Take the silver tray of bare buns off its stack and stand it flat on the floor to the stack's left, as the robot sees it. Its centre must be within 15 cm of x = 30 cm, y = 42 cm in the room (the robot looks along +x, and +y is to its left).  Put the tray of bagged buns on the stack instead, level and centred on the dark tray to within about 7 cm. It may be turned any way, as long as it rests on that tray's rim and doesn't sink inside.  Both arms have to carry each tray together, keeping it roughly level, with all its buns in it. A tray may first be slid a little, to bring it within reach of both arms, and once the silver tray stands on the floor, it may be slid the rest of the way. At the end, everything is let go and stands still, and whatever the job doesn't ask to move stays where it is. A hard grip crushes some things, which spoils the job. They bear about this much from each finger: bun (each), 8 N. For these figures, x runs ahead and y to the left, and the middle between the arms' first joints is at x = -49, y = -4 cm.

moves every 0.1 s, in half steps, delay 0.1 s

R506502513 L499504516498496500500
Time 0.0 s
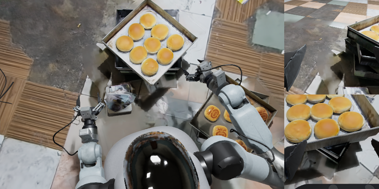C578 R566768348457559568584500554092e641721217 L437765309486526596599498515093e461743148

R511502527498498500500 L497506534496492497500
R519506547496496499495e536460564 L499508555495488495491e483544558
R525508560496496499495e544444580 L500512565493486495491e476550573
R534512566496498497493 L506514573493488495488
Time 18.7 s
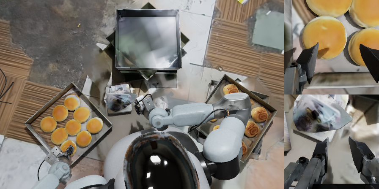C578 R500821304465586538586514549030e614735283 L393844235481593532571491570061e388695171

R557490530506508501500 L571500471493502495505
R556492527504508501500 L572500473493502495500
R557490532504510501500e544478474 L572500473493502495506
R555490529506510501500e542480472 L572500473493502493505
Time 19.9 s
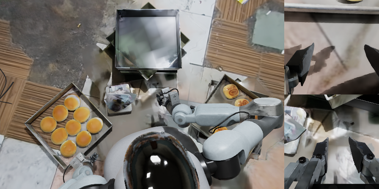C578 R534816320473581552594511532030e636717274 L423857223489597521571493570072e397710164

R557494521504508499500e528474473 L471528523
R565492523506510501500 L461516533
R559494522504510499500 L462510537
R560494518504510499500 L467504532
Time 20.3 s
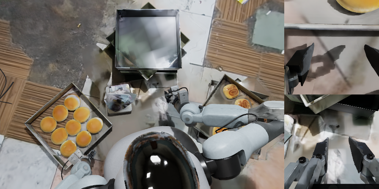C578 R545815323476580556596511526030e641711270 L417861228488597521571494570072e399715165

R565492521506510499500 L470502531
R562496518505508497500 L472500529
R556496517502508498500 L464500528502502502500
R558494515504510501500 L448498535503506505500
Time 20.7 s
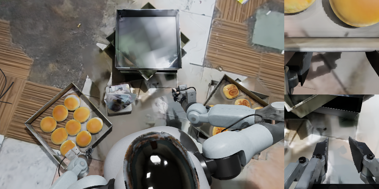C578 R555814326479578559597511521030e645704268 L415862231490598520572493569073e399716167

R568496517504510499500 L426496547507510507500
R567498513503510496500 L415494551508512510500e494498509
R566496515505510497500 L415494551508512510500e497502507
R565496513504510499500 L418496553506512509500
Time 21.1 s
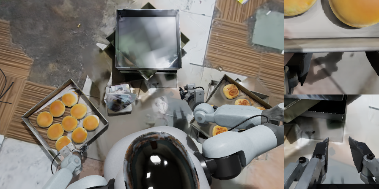C578 R567813328484576563599510514030e648697266 L403862238489597524578494562073e397716169

R568498509502510498500 L420496556506512509500
R566498509503508496500 L421494558508510510500
R566498509503508496500 L429494560509510508500
R568500505502510498500 L433496560507510507500
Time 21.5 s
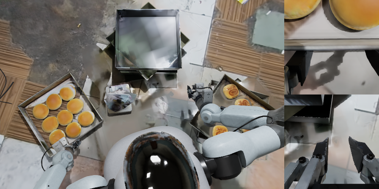C578 R579812330488575565599509508030e650691264 L391862247487595528583495555073e397717172

R568500505502510498500 L435494563507508507500
R567500503503510496500 L441492570509506508500
R567498501503510496500 L449494576509504506500
R565500499502510498500 L454494577507502505500
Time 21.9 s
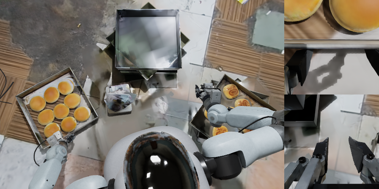C578 R591812330493574567600509500030e651685263 L381862258486594532586496551073e397721177

R567502499502510498500 L454492577507502505500
R569502499501510496500 L454492579509504506500
R568500497501508496500 L456492577509504508500e513534529
R566500497502508498500 L456494577509504508500e514534531
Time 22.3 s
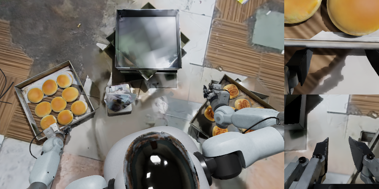C578 R603812330498573568599508494030e651681263 L374862270483592535588498548073e398726183

R569502493502510498500 L460492580509502506500
R569502493501510496500 L456490579509502506500
R567502493501508496500 L458490579509502506500
R567502493502508498500 L458492577507502505500
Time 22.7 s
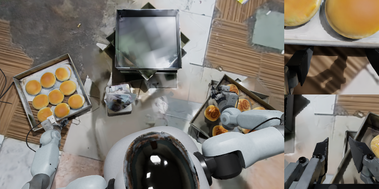C578 R615813328503573569599508487030e651677262 L367862284481590540589499546073e401732191

R567502489500510498500 L461492576507502505500
R567502489501510496500 L460492578509504506500
R565502488500508498500 L460492578509504506500
R564504486500508498500 L463492576507502505500
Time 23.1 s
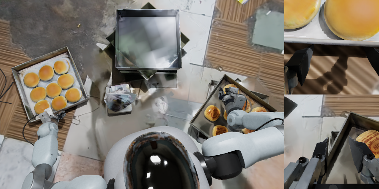C578 R627814326507572569598508481030e651674262 L361862297480588544590500543073e402736201

R566502486501510496500 L466492571507502503500
R562504484500510498500 L469492567507502503500
R564502484500508498500 L475486542506502503500
R567502482500508498500 L487482526
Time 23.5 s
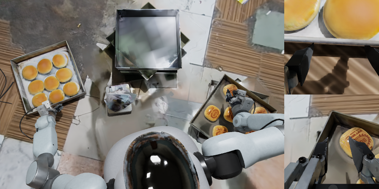C578 R639815322512572568596508474030e651673262 L357862308479586547591500541073e403737209

R567504480500508498500 L501458504
R568506477500508498500 L511434494
R563504480498508498500 L520430494e478476435
R559502479498508498500 L542442496502506498500e485478442
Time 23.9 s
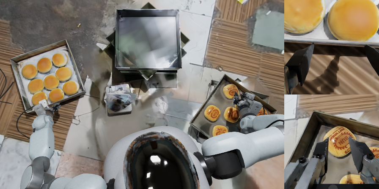C578 R651816318516572567594508468030e651672262 L356852306478585547591501542073e400734203

R557502481500508498500 L556444497505508497500
R540502485 L537462497502506498500
R541504488500504498500 L545472501502508498495
R546504483500506500500 L557470501503512496495
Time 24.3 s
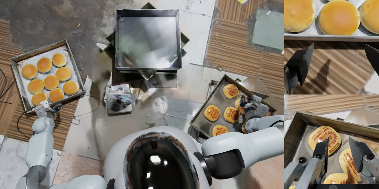C578 R659817315519572566593508464030e651672262 L365844305481585550593499538073e398729194

R560506475498508498500 L567470501503514496492
R560506475498508498500 L569472503503514496494
R560506477500508498500 L575478504503516494492
R558506475500508498500 L573480504503516494494
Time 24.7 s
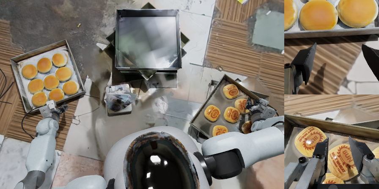C578 R670818310524572565591508458030e651672262 L378839305488584553596496528064e396726190

R558506477498508500500 L575484504503516494492
R558506477498508500500 L577486503501516494494
R560506477500508498500 L575484502501516496491
R558508475500508498500 L573484504503518496494
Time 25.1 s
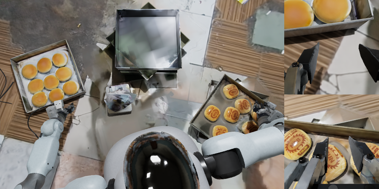C578 R681819305528573563588507453030e651674262 L392836305496584555598492518056e395724187

R558510475498506500500 L573486502503518494492
R560508477498506500500 L571486502501516494494
R561506477500508498500 L573484504501516496491
R558508477500508498500 L575484502501516496494
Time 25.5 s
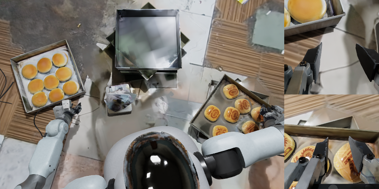C578 R692821300531573561585508448030e651677262 L406833306505583555599489507047e395723187

R556512476498508500500 L575484502501516494492
R555510478498508500500 L571484504501516494494e492492509
R537504489 L542490502501510496500e492492511
R531506488500502498500 L536488505502510498494
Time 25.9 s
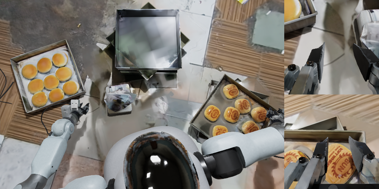C578 R702823296534573559582507443030e651681262 L419831306514582555599486497040e394722187

R531508488500504500500 L538490503500510498495
R534510484 L544490505501510496500
R525504495500502498500 L529492506500506498500
R519506496e503510484 L524494503500504498495
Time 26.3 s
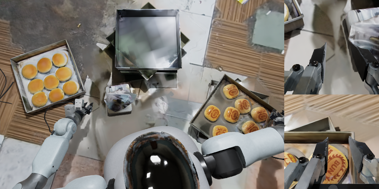C578 R707825293536573558581507441030e652684261 L425830306518582554598484492035e394722188

R513510494500502500500e503510482 L522494504502504498495
R515508495 L520494504500506498500
R513506498 L520494502e492492511
R512506500500502500500 L518494503500504500500e491490513
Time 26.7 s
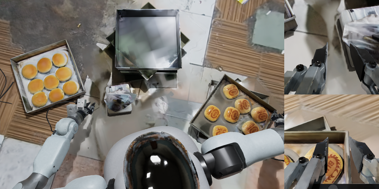C578 R709827292536573557580507441030e652686259 L429829306520582554598483489031e394722189

R512508500 L516496503
R512508500 L513496505502504498500
R508504502 L509496504
R504500503 L504496503
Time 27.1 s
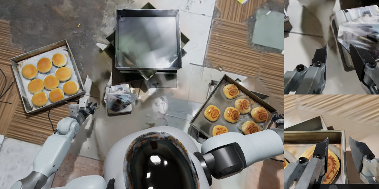C578 R711828291537574557580507440030e652688258 L432828306522581554597482487031e393721190

R501498504
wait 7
R502514500 L516498499500502502500
R504530499 L533498498500504502500
R503548496 L560496495500508498500
